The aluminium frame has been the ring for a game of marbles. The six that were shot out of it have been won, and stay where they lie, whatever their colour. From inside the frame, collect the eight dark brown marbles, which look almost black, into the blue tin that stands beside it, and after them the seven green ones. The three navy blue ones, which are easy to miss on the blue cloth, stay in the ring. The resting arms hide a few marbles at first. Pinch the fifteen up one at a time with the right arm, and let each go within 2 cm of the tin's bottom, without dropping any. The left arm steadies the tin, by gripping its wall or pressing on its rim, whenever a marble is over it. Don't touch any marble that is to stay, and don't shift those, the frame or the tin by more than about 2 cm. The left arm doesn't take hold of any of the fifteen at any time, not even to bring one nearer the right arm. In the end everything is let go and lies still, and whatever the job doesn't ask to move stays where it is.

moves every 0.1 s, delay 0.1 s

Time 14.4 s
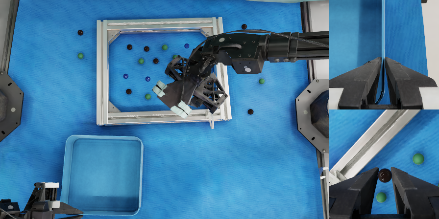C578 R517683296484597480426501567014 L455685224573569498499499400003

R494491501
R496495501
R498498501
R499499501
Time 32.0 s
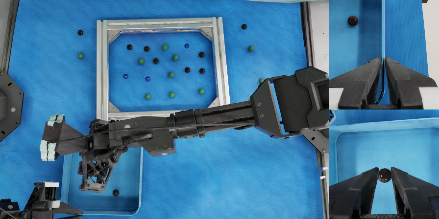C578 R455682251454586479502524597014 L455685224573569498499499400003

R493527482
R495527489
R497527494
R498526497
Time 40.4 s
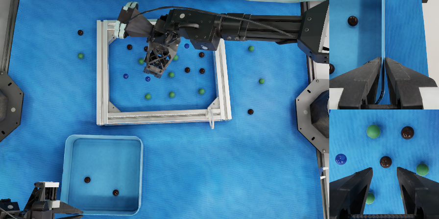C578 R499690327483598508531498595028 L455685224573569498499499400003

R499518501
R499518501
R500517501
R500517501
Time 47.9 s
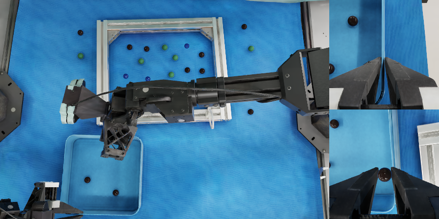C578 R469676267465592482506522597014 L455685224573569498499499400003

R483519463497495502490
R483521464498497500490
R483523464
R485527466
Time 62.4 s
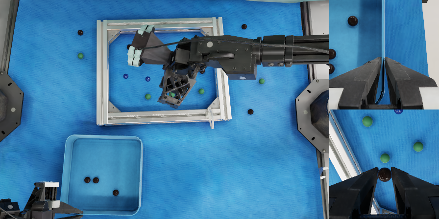C578 R506675302480598505530501595014 L455685224573569498499499400003

R479506468497497500490
R479506468497498500490
R479507468497497500490
R479508467497497500490
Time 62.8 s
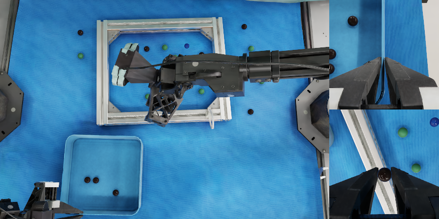C578 R498674290477597501527505596014 L455685224573569498499499400003

R478509468497497500490
R478509468498497500490
R479510468498498500490
R479510468497497500490
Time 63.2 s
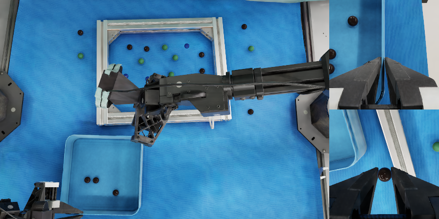C578 R488675278475597497523509597014 L455685224573569498499499400003

R479512468497497499490
R479512468498498499490
R479512468498498500490
R479513468498497500490
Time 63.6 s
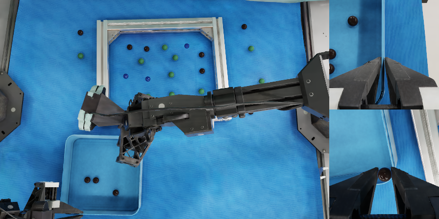C578 R481676268474596494521512597014 L455685224573569498499499400003

R479515468
R479515468
R479517469
R480519469
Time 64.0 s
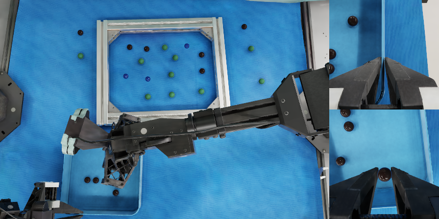C578 R473680257473596492519513597014 L455685224573569498499499400003

R482522472
R484522477
R489520485
R492519492
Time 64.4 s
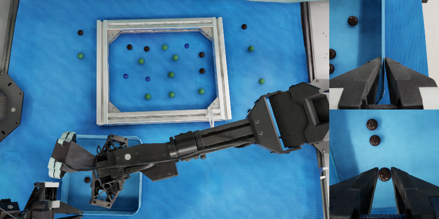C578 R467687247474596492519513597014 L455685224573569498499499400003

R495518495
R496518497
R497517497
R497513497
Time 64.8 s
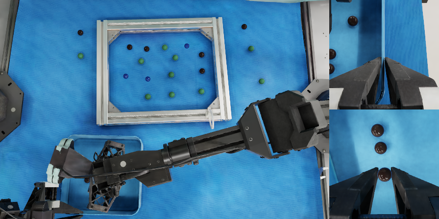C578 R465691246474596492519513597014 L455685224573569498499499400003

R499513498
R499512499
R500512500
R500513500
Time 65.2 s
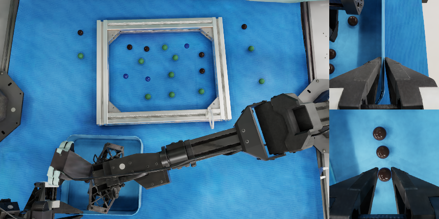C578 R464694245473596492519513597014 L455685224573569498499499400003

R501510500
R502509500
R502507500
R503508500
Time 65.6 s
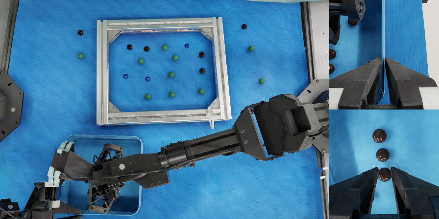C578 R464694245473596492519513597014 L455685224573569498499499400003

R502507501
R503507501
R503507501
R502504501
R501503500
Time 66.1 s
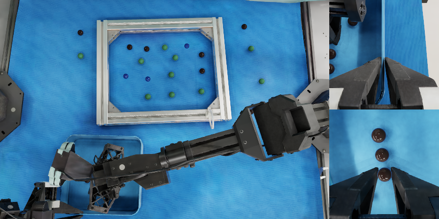C578 R464696245474596492519513597014 L455685224573569498499499400003

R501502500
hold
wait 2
R500500501500500501514
R500500501500500501509
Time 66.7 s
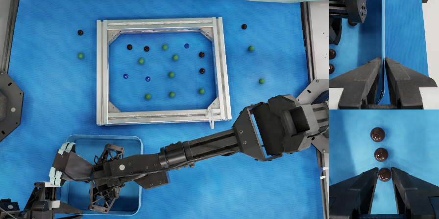C578 R465697245474596493519512597016 L455685224573569498499499400003

R499498500500499501505
R499495499
R499496500
R499495499
R499483502
R499470503
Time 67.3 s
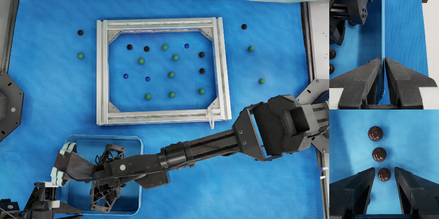C578 R466697246476597493519512598022 L455685224573569498499499400003

R500460510
R498452518499501503500
R498456529499501503500
R500465540
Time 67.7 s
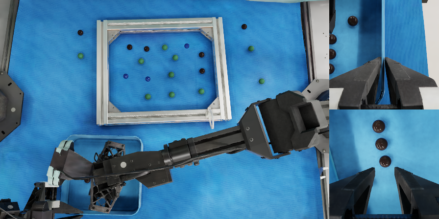C578 R467685250474596492517512598022 L455685224573569498499499400003

R503478545501503500500
R504481548501504499500
R506485546501503499507
R506487545501503499507
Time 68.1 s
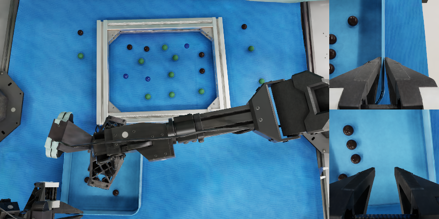C578 R468680263476597494519511598024 L455685224573569498499499400003

R506490545502504499500
R506491545502504499500
R506494546502503499500
R507495547502504499500
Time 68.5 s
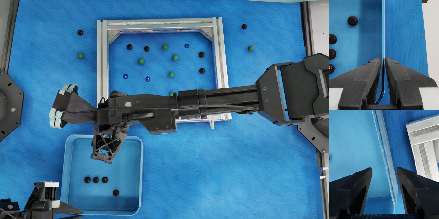C578 R471679278478597497523508597028 L455685224573569498499499400003

R507496546502504499500
R506496547503504499500
R506498546503504499500
R507499546503504499500
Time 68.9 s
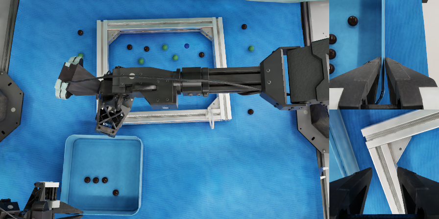C578 R473679291479598500526505596028 L455685224573569498499499400003

R507500545502503499500
R508501546502504498500
R507502546502504499500
R507505546502504498500
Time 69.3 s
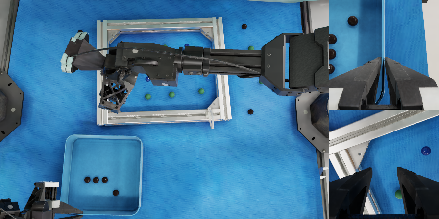C578 R475679306481598503529502596028 L455685224573569498499499400003

R507508546502503498500
R508511545502503498500
R507515544502503498500
R506518542502503498500
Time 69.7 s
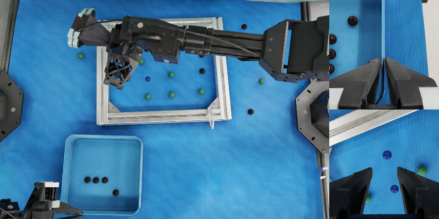C578 R478680320482598506532500595028 L455685224573569498499499400003

R504516530
R502515526
R501514523
R501514522
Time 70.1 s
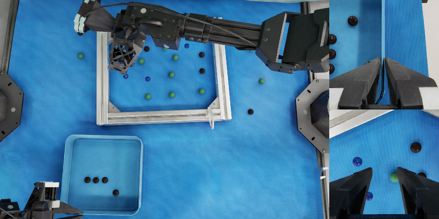C578 R480684329484598508532498595028 L455685224573569498499499400003

R502512522
R501510516
R500510513
R500510512
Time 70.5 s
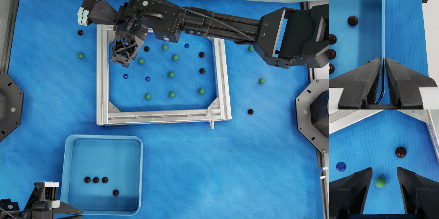C578 R481686333484598508533498595028 L455685224573569498499499400003

R500511512
R500510513
R501510514
R501510513
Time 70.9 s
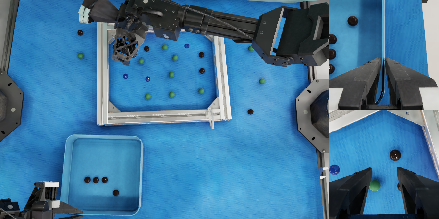C578 R481688335484598508532498595028 L455685224573569498499499400003

R500508511
R499507508
R499506506
R500506505
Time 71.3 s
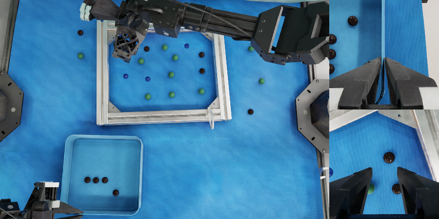C578 R481688337484598508532498595028 L455685224573569498499499400003

R500506506
R500506505
R500504505
R500501503
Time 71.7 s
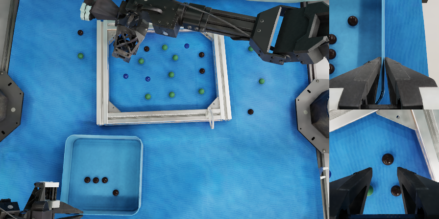C578 R481689338484598508533498594028 L455685224573569498499499400003

hold
hold
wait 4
R499506500
R498512501
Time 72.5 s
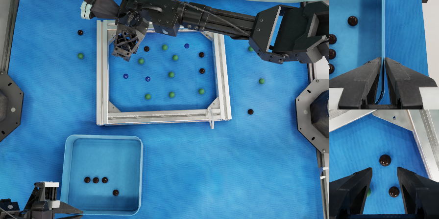C578 R481691338484598508533498594028 L455685224573569498499499400003

R498512501
R499511501
R499510500
R499510501
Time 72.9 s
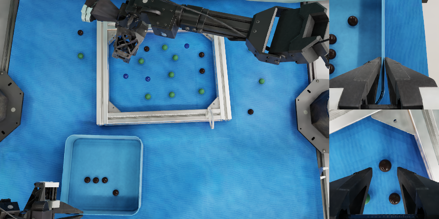C578 R480694338484598508533498594028 L455685224573569498499499400003

R499509501
R499508500
R499509500
R498506501
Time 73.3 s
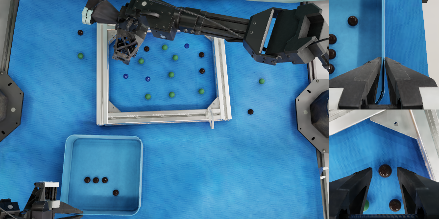C578 R480697338484598507533498594028 L455685224573569498499499400003

R499504501
R500502500
hold
hold
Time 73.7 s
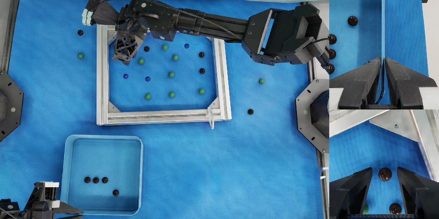C578 R480698338484598508533498594028 L455685224573569498499499400003

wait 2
R500501500500501500479
R501502500500501500479
R500501500500501500489
R501501500500501500494
